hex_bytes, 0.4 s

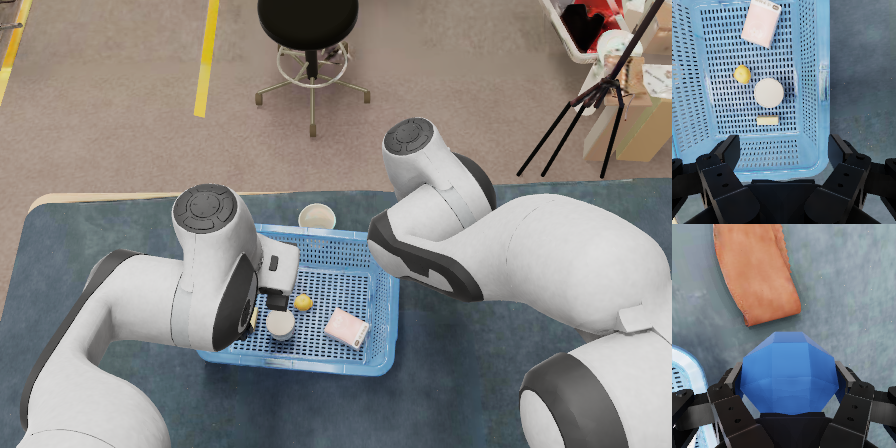R 180 990 446, 27 96 -5, 95 -27 -15, 68. L -139 906 305, 2 100 1, -15 1 -99, 74. Camera 1137, -1 90 44, 100 1 0

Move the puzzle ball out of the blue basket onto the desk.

8EAA3C9A99158057FAAA19CC77AA237F07FA910212
